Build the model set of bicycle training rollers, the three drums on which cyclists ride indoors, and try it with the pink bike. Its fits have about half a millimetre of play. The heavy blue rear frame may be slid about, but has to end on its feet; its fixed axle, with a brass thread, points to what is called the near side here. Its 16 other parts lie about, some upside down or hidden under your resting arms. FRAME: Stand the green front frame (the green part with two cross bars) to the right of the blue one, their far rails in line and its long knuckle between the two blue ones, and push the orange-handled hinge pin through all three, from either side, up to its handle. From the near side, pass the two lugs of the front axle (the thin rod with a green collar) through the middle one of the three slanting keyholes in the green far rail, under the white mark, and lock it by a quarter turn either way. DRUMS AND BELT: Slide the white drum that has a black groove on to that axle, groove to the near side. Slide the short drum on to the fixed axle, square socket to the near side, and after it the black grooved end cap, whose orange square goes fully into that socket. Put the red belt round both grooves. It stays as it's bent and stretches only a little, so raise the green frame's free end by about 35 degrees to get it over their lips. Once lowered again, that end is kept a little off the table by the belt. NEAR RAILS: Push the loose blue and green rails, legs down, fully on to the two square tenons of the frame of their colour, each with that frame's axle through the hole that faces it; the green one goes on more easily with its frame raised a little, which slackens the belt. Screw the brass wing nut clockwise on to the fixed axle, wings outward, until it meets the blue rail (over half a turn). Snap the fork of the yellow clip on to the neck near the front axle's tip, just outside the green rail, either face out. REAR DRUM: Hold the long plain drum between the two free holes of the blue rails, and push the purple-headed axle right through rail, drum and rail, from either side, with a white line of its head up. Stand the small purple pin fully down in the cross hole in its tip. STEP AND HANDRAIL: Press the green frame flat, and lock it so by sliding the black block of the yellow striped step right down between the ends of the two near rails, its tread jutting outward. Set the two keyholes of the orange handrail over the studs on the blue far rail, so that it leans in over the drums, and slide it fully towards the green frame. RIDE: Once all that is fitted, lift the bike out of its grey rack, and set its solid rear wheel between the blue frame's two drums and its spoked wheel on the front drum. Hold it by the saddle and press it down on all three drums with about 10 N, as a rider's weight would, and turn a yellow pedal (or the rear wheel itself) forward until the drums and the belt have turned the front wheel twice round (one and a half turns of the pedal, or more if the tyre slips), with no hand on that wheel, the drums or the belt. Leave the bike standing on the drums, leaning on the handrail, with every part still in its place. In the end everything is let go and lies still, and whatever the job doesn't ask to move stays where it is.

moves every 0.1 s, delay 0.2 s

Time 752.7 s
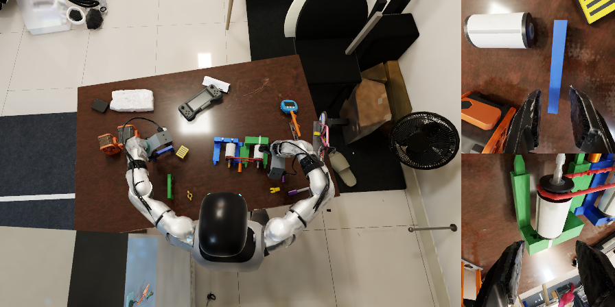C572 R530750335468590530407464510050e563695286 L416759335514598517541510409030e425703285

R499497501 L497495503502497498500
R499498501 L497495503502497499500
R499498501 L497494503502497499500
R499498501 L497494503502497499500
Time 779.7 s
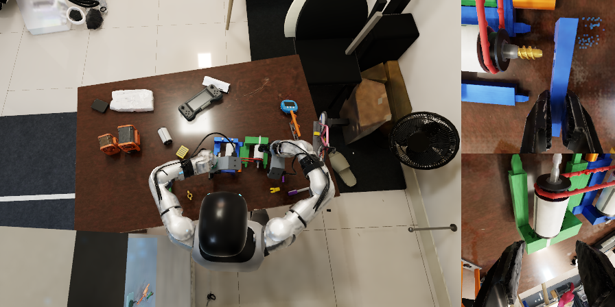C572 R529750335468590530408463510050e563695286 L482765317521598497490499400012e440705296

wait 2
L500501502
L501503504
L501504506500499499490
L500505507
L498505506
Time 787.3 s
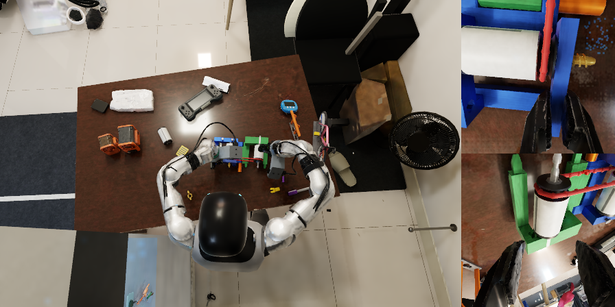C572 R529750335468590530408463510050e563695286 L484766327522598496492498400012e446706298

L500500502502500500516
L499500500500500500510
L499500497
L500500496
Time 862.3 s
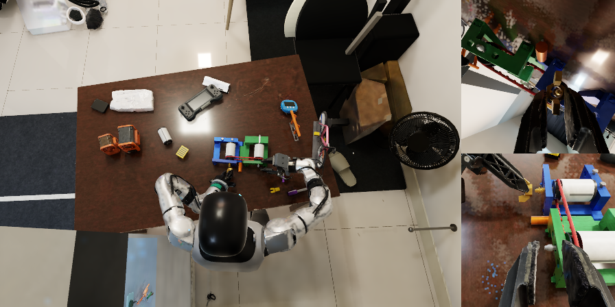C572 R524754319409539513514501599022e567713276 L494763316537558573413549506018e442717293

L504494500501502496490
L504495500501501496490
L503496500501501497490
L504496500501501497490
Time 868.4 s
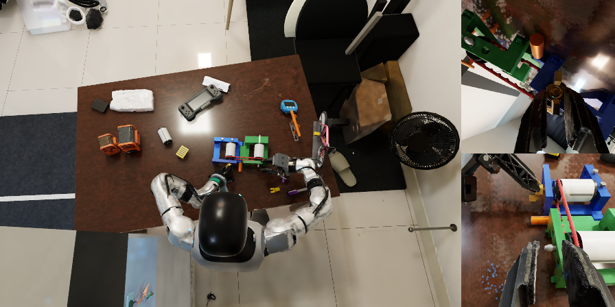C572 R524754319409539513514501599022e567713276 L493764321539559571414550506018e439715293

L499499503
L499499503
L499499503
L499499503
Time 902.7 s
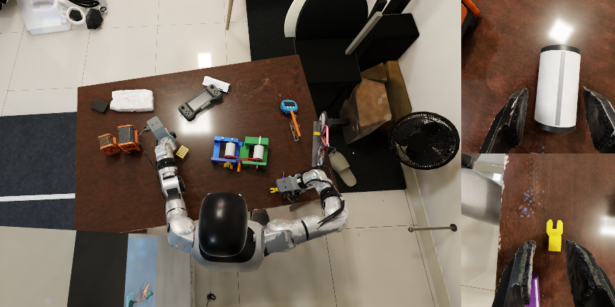C572 R543766296440579487483504599031e574703266 L421769357471580553588499548058e443722292

R501498512504501501500
R500498508504501501500
R499500507504501501500
R499501505503501500500
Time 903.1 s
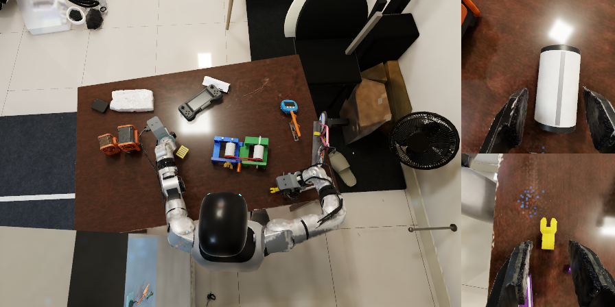C572 R543766298440579486483504598036e573705267 L421769357471580553588499548058e443722292

R500502505503501500500
R500502504
R501503504
R501502504
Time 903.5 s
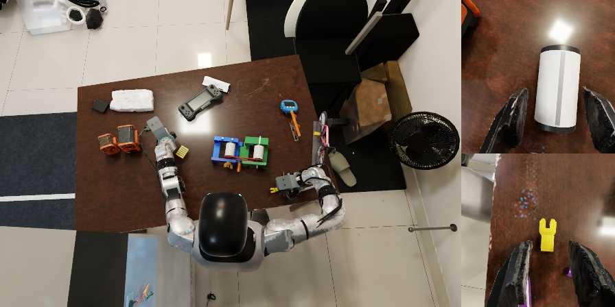C572 R543768298440579487483504599036e573705268 L421769357471580553588499548058e443722292

R500502504
R500502503
R500503503
R500503504
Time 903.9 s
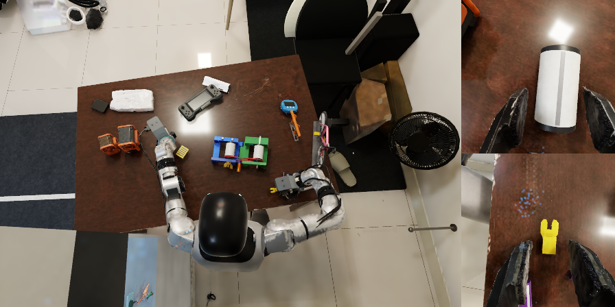C572 R542769297440579487483504599036e573706268 L421769357471580553588499548058e443722292

R500503504
R501503504
R501503503
R501501504
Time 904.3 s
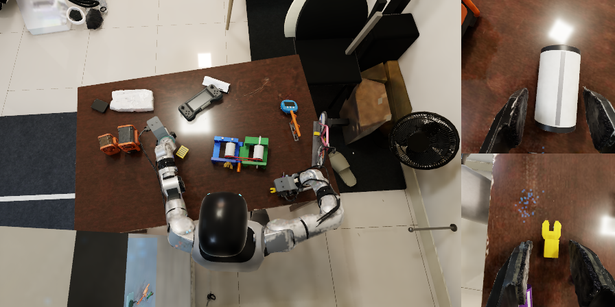C572 R542771297440579487483504599036e573708268 L421769357471580553588499548058e443722292

R501499504
R501497505
R501497505
R501497505
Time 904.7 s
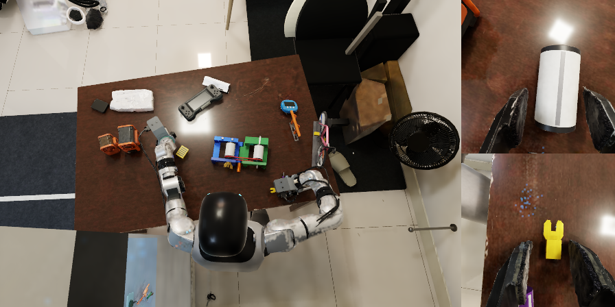C572 R542772297440579488483503599036e572708268 L421769357471580553588499548058e443722292

R501497505
R501497505
R501497504
R501497504
R501498504
R502498504
R502498504
R501498504
R501498504
R501498504
R501498504
R501498504
R501497504502500500465 L500500500500501500460
R501497504502500500465 L500500500500501500460
R501498504502500500479 L500500500499500500460
R501498504502501500488 L500500500499500500462
R501498504502501500488 L500500499499500500462
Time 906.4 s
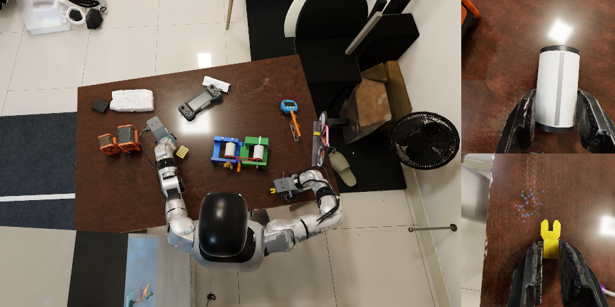C572 R542772297440579488483503599013e572708268 L421769357472580553588499548039e443722292

R501498504502501500488 L500500500500500500462
R502498504
R502498504
R502498504
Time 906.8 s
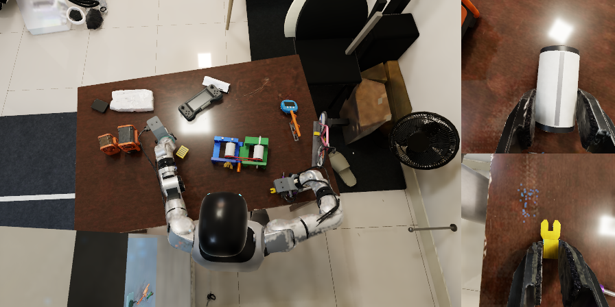C572 R542772297440579488484502599013e572708268 L421769357472580553588499548039e443722292

R502498503
R502498504
R502498504
R502498503
R502498503
R502498503
R502498503
R502498503
R502498503
R502498503
R501498503
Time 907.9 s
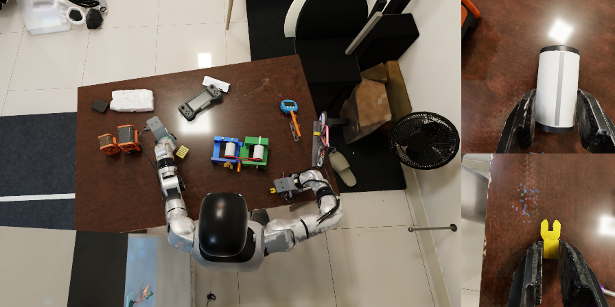C572 R542772297440579488484502599013e573708268 L421769357472580553588499548039e443722292

R501498503
R501488504502499500490
R501477504
R498471512507493499490
R494472519510488498490
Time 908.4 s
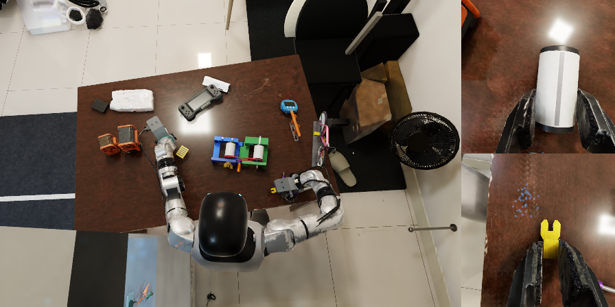C572 R543770297442580488483502599013e573706268 L421769357472580553588499548039e443722292

R494477523513484497490
R496480522514484496490
R496482522514484496490
R496483522515484495490
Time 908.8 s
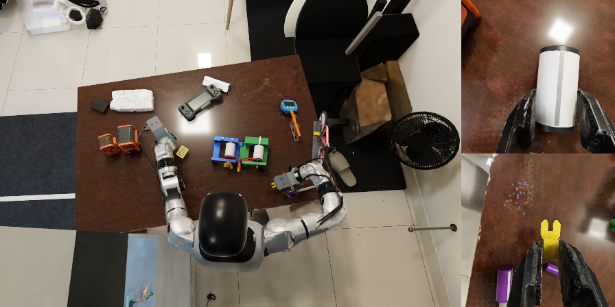C572 R542762302445583489470493595013e573703269 L421769357472580553588499548039e443722292

R495485520516485494490
R494486519516486493490
R492487518517488493490
R491487518518489493490
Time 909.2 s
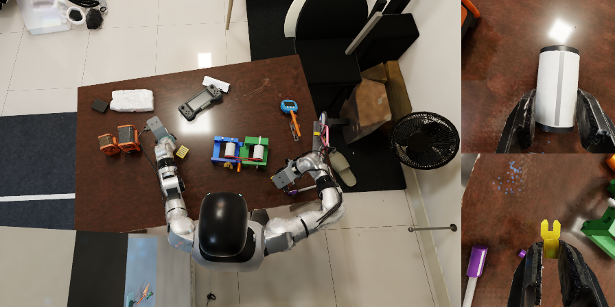C572 R541758309454588492452482586013e572701272 L421769357472580553588499548039e443722292

R490488517519490492490
R490488517520491491490
R489489515520492491490
R489490515520492491490
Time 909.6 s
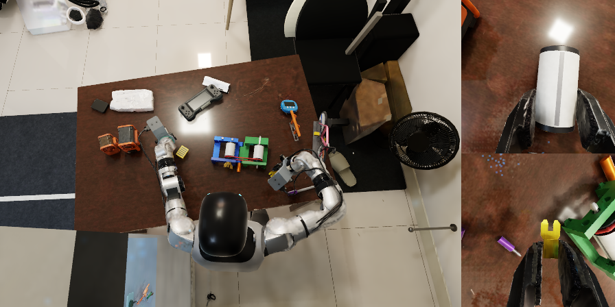C572 R538755314464593505437472572013e572699272 L421769357472580553588499548039e443722292

R488490514521493491490
R488490514521494490490
R488490514521494490490
R489491514521494490490
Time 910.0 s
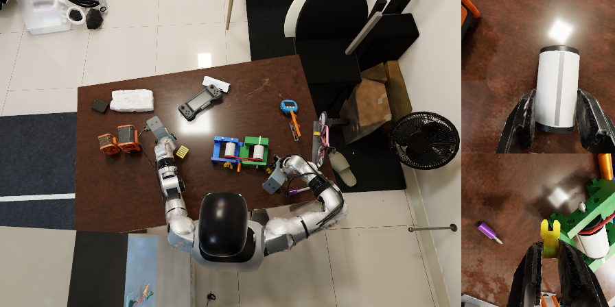C572 R535754316473594520428467561013e572697271 L421769357472580553588499548039e443722292

R488491513521494491490
R487492512521494491490
R488493510520494491490
R489493510520494490490
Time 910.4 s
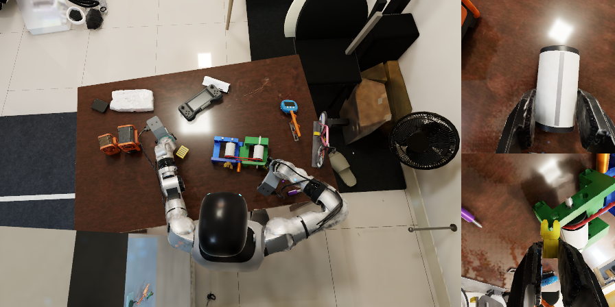C572 R531752320484590541419464547013e572698272 L421769357472580553588499548040e443722292

R489493510520494490490
R489492509520494490490
R490492507520494490490
R491492506520493490490
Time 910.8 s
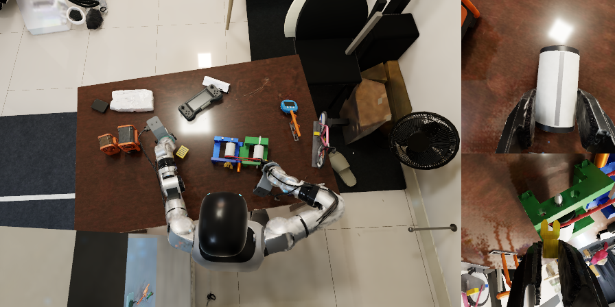C572 R528751323491581558412466533013e571702273 L421769357472580553588499548040e443722292

R492494501520491490490
R493495496520490490490
R494496493515491493490
R495495494511493496490
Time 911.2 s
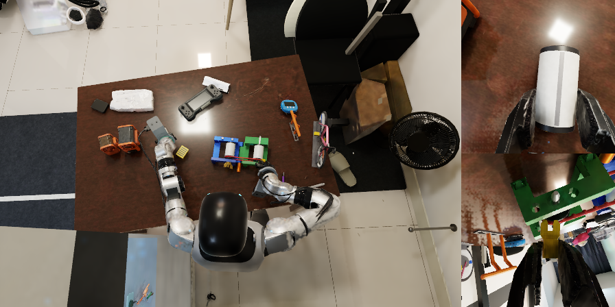C572 R527751323495570571406472521013e570706274 L421769357472580553588499548040e443722292

R497496494507495498490
R498498493506496498490
R498497495505497498490
R498498498503497499490
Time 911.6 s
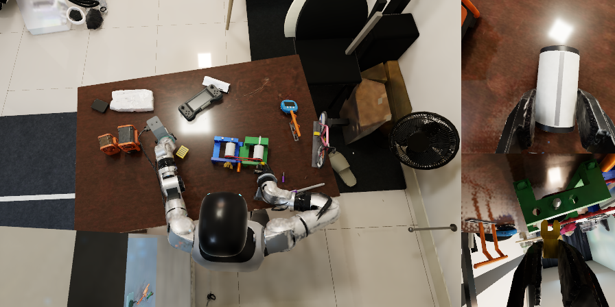C572 R526751320494562578403477511013e571709272 L421769357472580553588499548040e443722292

R497499500
R497501500
R498502501
R497501501
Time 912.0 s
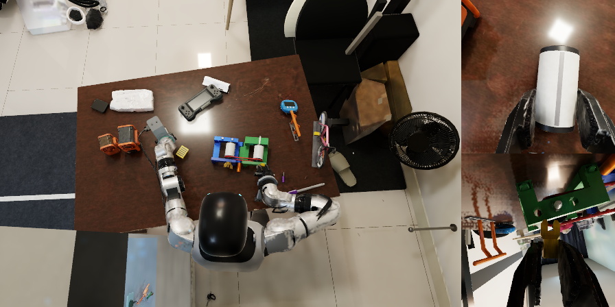C572 R526751319494561579403478510013e571709271 L421769357472580553588499548040e443722292

R497499501
R496498500
R496498500
R496498500
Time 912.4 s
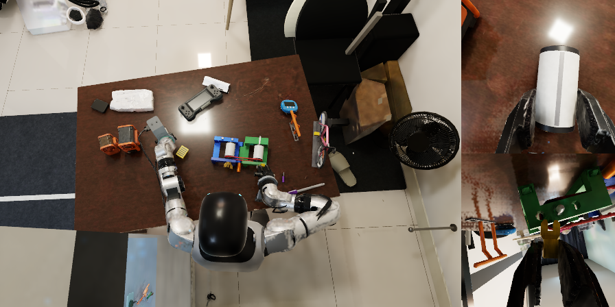C572 R526752319494561579403478509013e571709271 L421769357472580553588499548040e443722292

R497498501
R497498501
R497498500
R497498500
R497498500
R497497500
R497497500
R496497500
R497497500
R497498500
R496497500 L500491500
R496497501 L500483500
R496497501 L500475500
R497497501 L500472500
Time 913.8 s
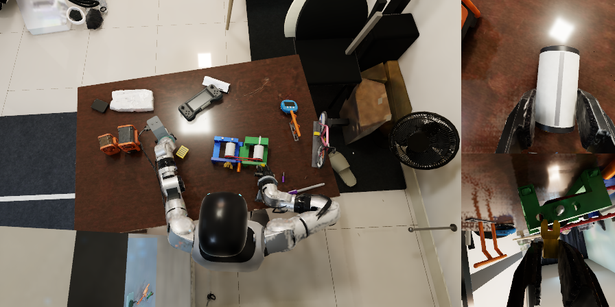C572 R526753319494561579403478509013e571709271 L421768357472580552588500547040e443722292

R497497501 L499469500
R496497501 L498468500
R497497501 L498467501
R497497501 L498467501
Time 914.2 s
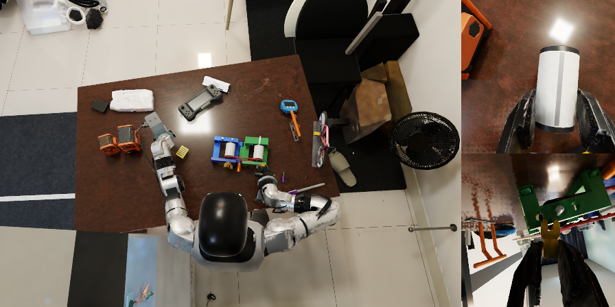C572 R526753319494561579403478509013e571709271 L421759356472580552588501547040e443721292

R497497501 L499468500
R497497501 L499468500
R497497500 L499479500
R497497501 L499490500
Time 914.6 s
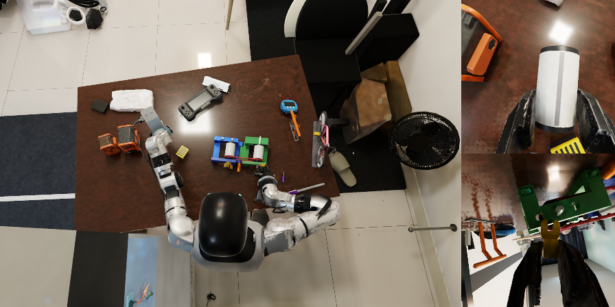C572 R526753319494561579403478509013e571710271 L421747357471580553588501547040e443716294

R497497501 L499497500
R497497501 L499497501
R497497501 L499498501
R497497501 L499497502
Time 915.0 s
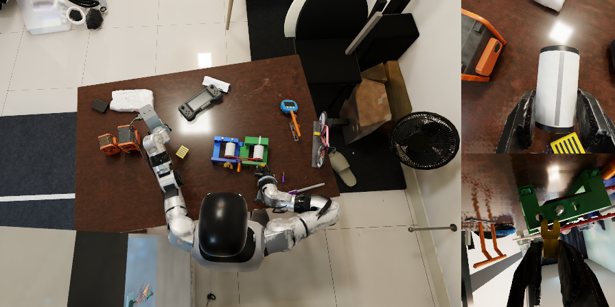C572 R526753319494561579403478509013e571710271 L421745357471580552588501547040e443715295

R497497501 L499497501
R497497500 L499498501
R497498500 L499497501
R498499500 L499497501
R500499501 L499498501
L499498501
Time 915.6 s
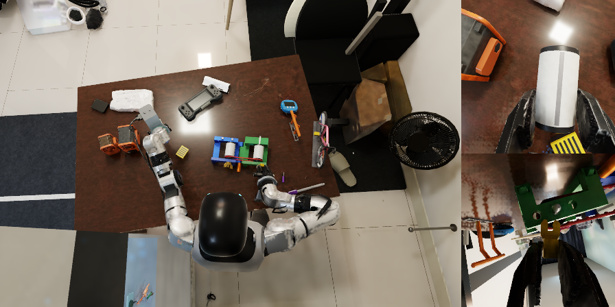C572 R525752319493560579403477508013e571710271 L421745357471580552588501547040e443715295

L499498501
L499498501
L501499502e500500500
L506501503502501498490e500503499
L513504504503503496490e501507498
L521507504504506494490e501511496
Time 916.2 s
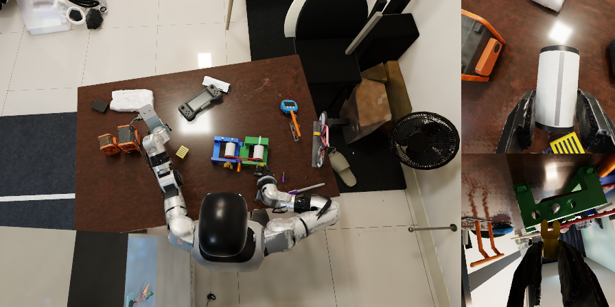C572 R525752319492560580403477508013e571710271 L421745357472580553588500547040e443715295

L529508505505508492490e502514495
L537508504505510490490e502517493
L544509503506512488490e503519492
L549508500506513486490e504521490
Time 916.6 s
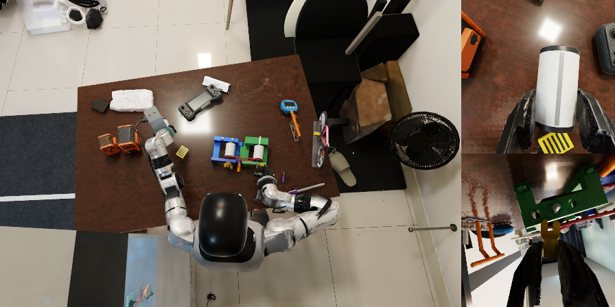C572 R525752319492560580403477508013e571709271 L428749357481581556591492541040e443719293

L553507496506514485490e504522488
L556505491506515484490e504522486
L558503487506516482490e504522485
L558499483505516481490e504520484
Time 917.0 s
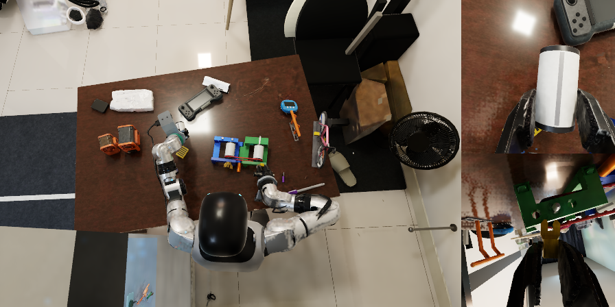C572 R525752319493560580403477508013e571709271 L447754354506579561594474524040e445727289

L556496479505516481490e504518484
L553494476504515482490e504517484
L548492475503514482490e504515485
L541491477502512484490e504512487
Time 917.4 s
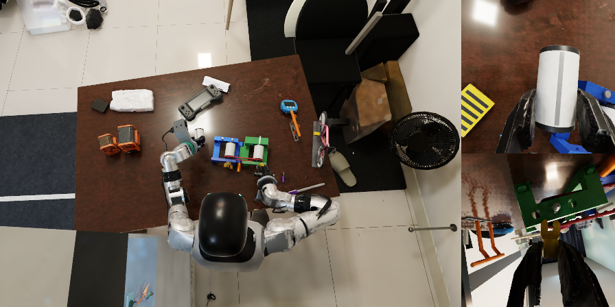C572 R525752319493560580403477508013e571709271 L464755348530574561590457508040e446734284

L533491479502510486490e503510488
L525492483501508489490e502508490
L516493488501505492490e501505494
L509496494500503494490e501503497
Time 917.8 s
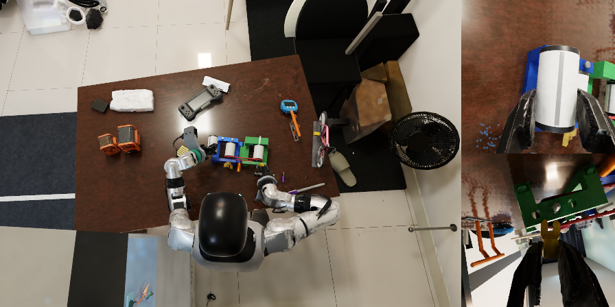C572 R525752319493560580403477508013e571709271 L477753339551565556581442494040e447738279

L504498497500501496490
L503499498
L502499499
hold
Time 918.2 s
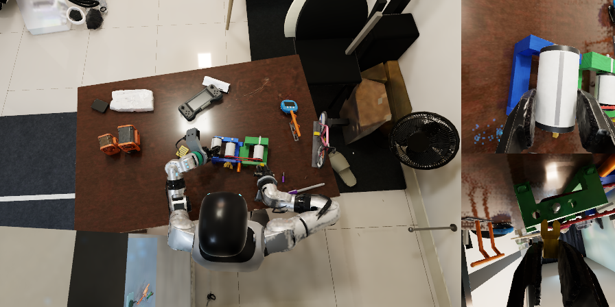C572 R525752319493560580403477508013e571709271 L479752338554564555579440492040e447739278

hold
L500501499
L500503499
L500504500
L500505500
